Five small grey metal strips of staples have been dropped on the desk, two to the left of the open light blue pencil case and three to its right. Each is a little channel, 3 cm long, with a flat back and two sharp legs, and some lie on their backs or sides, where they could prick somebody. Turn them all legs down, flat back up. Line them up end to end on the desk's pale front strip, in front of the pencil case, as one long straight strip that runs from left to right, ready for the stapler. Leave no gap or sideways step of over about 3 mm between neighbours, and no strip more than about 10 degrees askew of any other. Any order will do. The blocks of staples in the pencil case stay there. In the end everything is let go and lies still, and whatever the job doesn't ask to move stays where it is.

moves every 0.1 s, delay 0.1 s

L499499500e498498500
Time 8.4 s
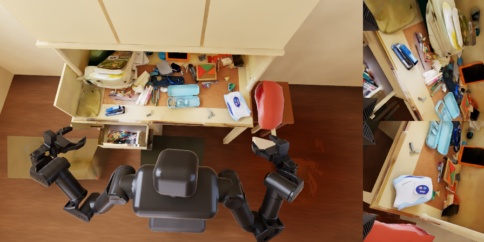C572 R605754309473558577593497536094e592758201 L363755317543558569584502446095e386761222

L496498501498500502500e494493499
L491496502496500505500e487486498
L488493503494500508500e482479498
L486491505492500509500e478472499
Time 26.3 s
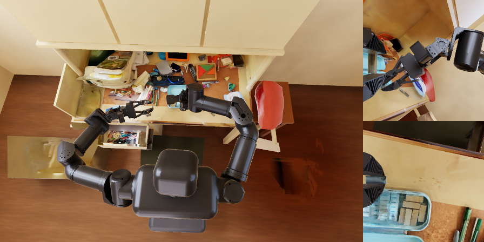C572 R499796366484599503487495599011e568704315 L457759357596509528516564425032e370734271

R494505483498511490490e469493503
R498504484499507491490e474494501
R500502487499505493490e481496500
R502501493499503495490e489498500
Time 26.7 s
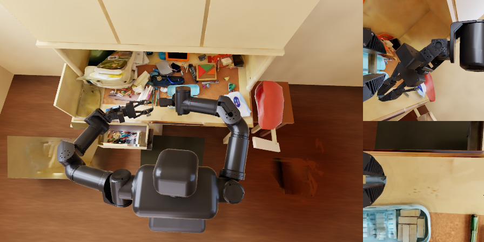C572 R497798359497600500501500600011e556702317 L457759357596509528516564425032e370734271

Re495500500
hold
hold
hold
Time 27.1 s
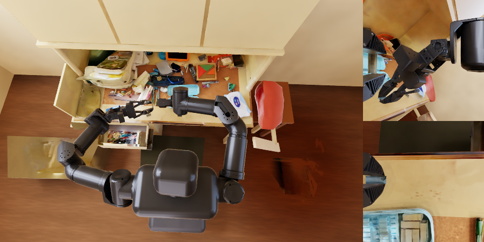C572 R497798358500600499503501600011e554702317 L457759357596509528516564425032e370734271

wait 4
R500507500
R500512500
R500511499
R500510500
R500511501
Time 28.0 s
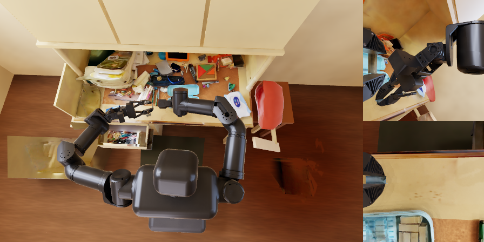C572 R497801357500600499503501600011e554704317 L457759357596509528516564425032e370734271

R500512500
R500507500e503511500
R500506500e503511500
R499508498
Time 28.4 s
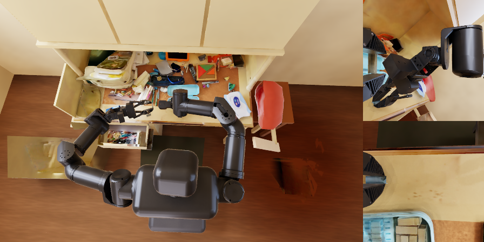C572 R497805358501600500503500600011e553707317 L457759357596509528516564425032e370734271

R499507499
R499504501
R499503501
R500503500
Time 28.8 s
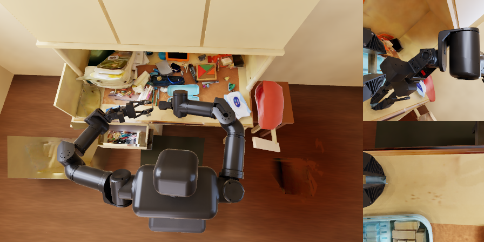C572 R497807358500600499503501600011e553710318 L457759357596509528516564425032e370734271

R500502500
hold
Re503504500
R500501500501500500514e503504500
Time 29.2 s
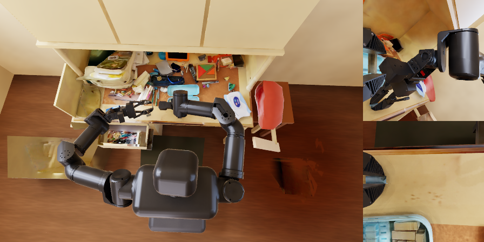C572 R497808358500600500503500600011e554710318 L457759357596509528516564425032e370734271

R500501498500500501510
R500500500500500500508
hold
hold
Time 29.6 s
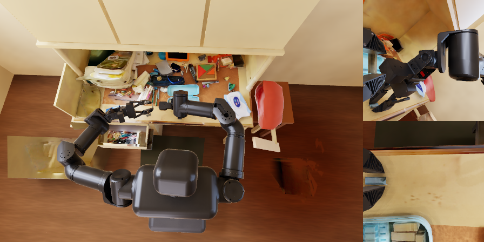C572 R497808357500600500503500600020e554711317 L457759357596509528516564425032e370734271

hold
hold
R500488500
R500476500
R499481502
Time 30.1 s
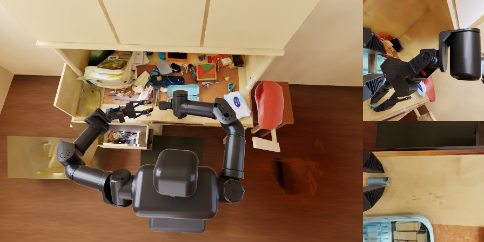C572 R497805357501600500503500600020e554710317 L457759357596509528516564425032e370734271

R499493501
hold
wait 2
R500501495497501502500e504501500
R499504485491503505500e509503500
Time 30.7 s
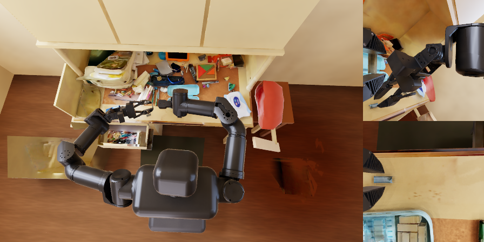C572 R497802357500600499503501600020e555708317 L457759357596509528516564425032e370734271

R496506474483506511500e516507499
R492503465476509516500e523510498
R488494464472512521500e529513497
R482481467470513527500e533515495
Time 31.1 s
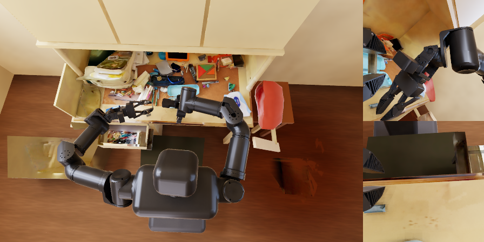C572 R494802344479594472510530595020e563710316 L457759357596509528516564425032e370734271

R482466478470515531500e537516492
R486452493472517534500e537516489
R493442509476518536500e537515487
R504438524481518535500e535514485
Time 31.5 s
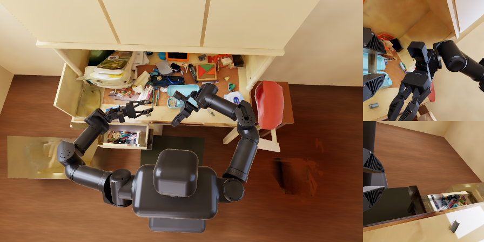C572 R486785336432553450502570571020e577716312 L457759357596509528516564425032e370734271

R516440534486518533500e531513485
R525445538490517530500e527511485
R530455535494515525500e522509487
R526467528497512518500e516506489
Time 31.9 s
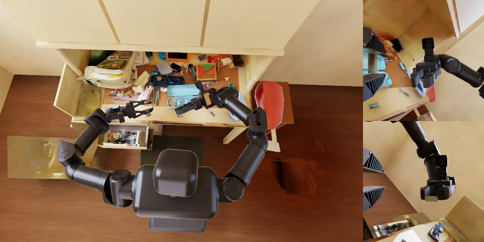C572 R493759349407505464481578559020e589721306 L457759357596509528516564425032e370734271

R518482517498507510500e509504494
R507494507500502504500e502502498
R501499502
hold
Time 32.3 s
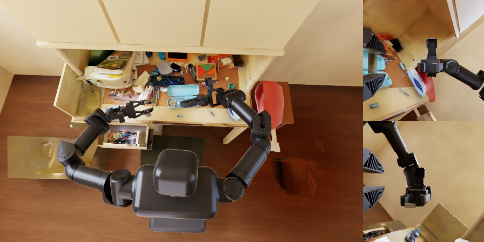C572 R499752355404491472476576560020e593722303 L457759357596509528516564425032e370734271

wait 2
L509497501e501499502
L534490504499500498490e503498509
L563482502498501497490e506496518
L579478494e507492524
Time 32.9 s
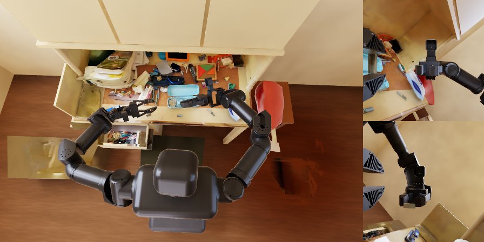C572 R499752355404491472475576560020e593722303 L466758359595508529518562424032e371733274

L578477486501502501490e507488524
L564481481502502503490e506487520
L541487483503502502490e504490513
L516495492e502495506
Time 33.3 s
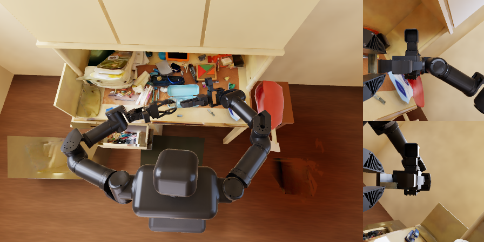C572 R499752355404491472475576560020e593722303 L494750354596508528517563424032e373730282

L503500498
hold
hold
hold
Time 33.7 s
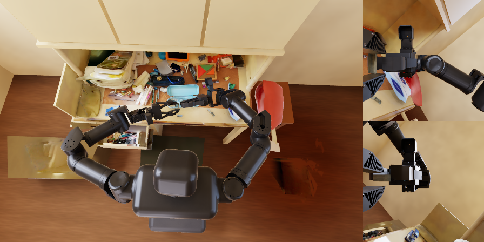C572 R499752355404491472475576560020e593722303 L496750352596508527516564425032e374729283

R499500499
R497499498
R496499498
R497498498
R497498498
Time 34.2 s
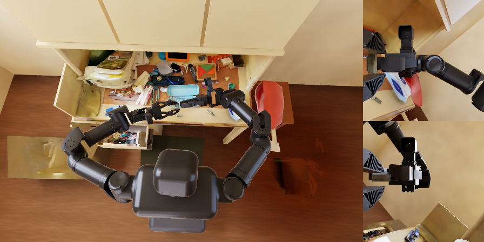C572 R498752354404492472476576560020e593722303 L496750352596508528516564425032e374729283

R497498498
R498499498
R498499498
R498499499
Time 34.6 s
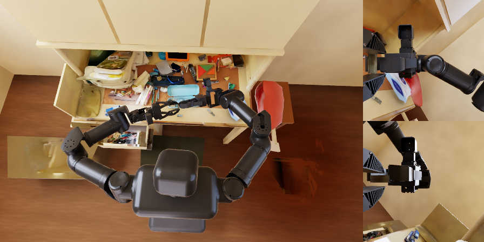C572 R497752354404492472476576560020e593722303 L496750352596508528516564425032e374729283

R499498499
R498498499
R498499499
R498499499
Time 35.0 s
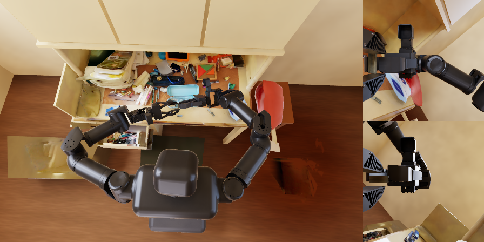C572 R496752353404492472476576560020e593722303 L496750352596508528516564425032e374729283

R497499499
R497499499
R497499498
R498499499
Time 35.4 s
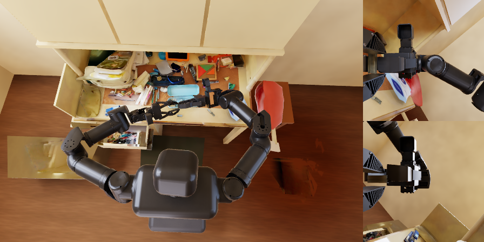C572 R495752353404492472476576560020e593722303 L496750352596508528516564425032e374729283

R499499499499500500486
R499499500499500500486
R500499499500500500490
R500499499
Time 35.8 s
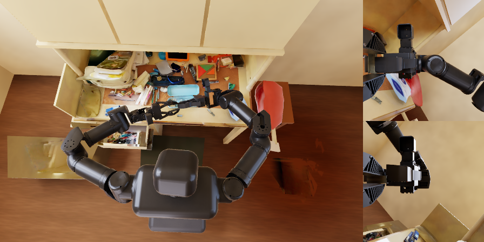C572 R495752353404492472476576560011e593722303 L496750352596509528516564425032e374729283

hold
hold
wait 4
L500500500500500500514
L500500500500500500511
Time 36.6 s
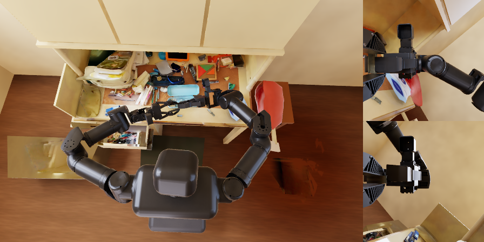C572 R495752353404492472476576560011e593722303 L496749352596508528516564425032e374729283

L500500500500500500508
hold
hold
hold
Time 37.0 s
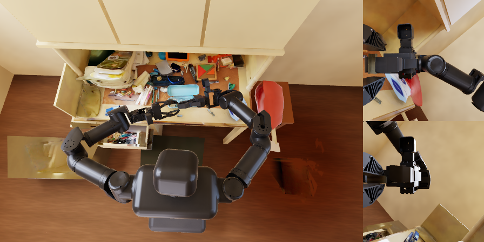C572 R494751353404491472476576560011e593722303 L496749352596508528516564425041e374728283

hold
R503497504 L496496499
R506494506 L491492497
R507486511 L479481493
R507479514 L471473490
R504472517 L464467489
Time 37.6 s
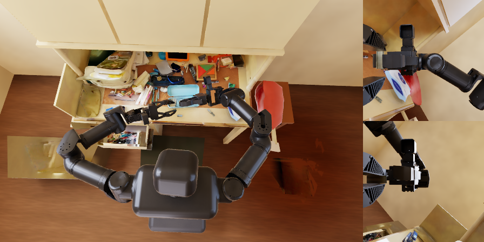C572 R497748356404491472476577559011e593720304 L490745351596509527516564425041e371725278

R501470517 L462464487
R500481510 L477477493
R500494503 L495492498
L502499498
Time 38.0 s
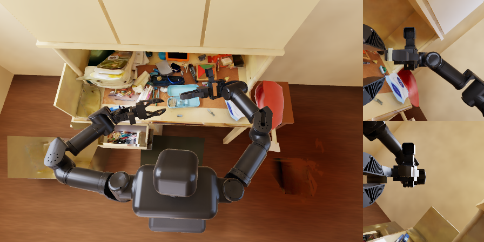C572 R498738361404491472476576560011e590716306 L478735348596509528516564425041e365719268

hold
hold
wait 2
L503506498500502502500e501500503
L510525495500506509500e504502512
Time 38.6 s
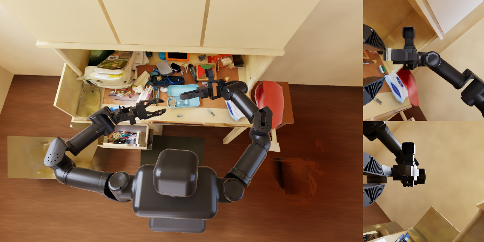C572 R498738360404491472476576560011e590716306 L479735347596509527515564425041e366719270

L516550493500512519500e509503524
L515572492501517528500e514502536
L506587494502520536500e519496543
L488595499503521543500e524489547
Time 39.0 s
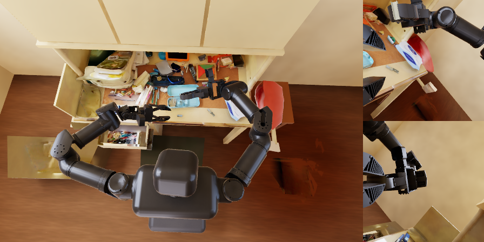C572 R498738360404492472476576560011e590716306 L484759342591540507477565427041e371719280

L464591509504520548500e527481546
L440577522505516551500e529474542
L424554533507512550500e529470535
L421529538507508544500e526470527
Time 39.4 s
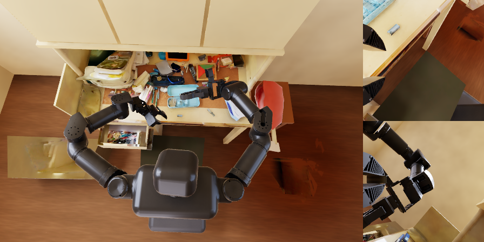C572 R498738360404492472476576560011e590716306 L467795347542591492422532446041e382712297

L432509535506505535500e521475518
L455500524505502521500e513483510
L482498511503500508500e504493503
L494500503
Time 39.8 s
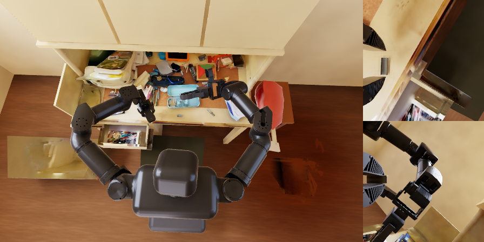C572 R498738360404492472476576560011e590716306 L444800359501600500411501454041e390704304

hold
hold
hold
R494507496500499497490e498499501
R482527486502495487490e491496505
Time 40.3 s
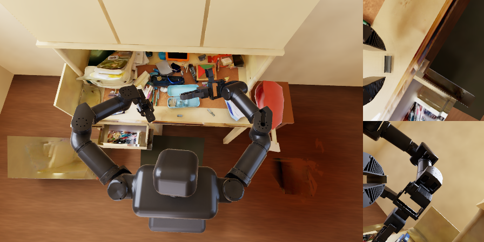C572 R498739360404492472476577560011e590715307 L443800359500600500411500454041e390703304

R469552471506490475490e482490510
R467571461511486466490e474485513
R481587459517482458490e468481514
R501591468523481454490e464478514
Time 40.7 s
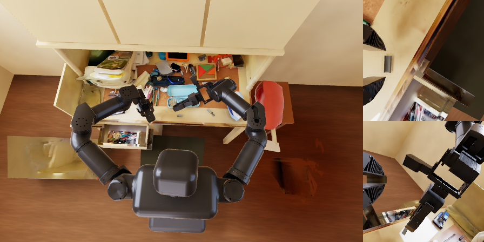C572 R487765349415535460500575567011e583711310 L443800359500600500412500453041e390703304

R520583485529480455490e463476511
R536568505533480458490e463476508
R541547524535481463490e466477505
R537525533532482470490e470480503
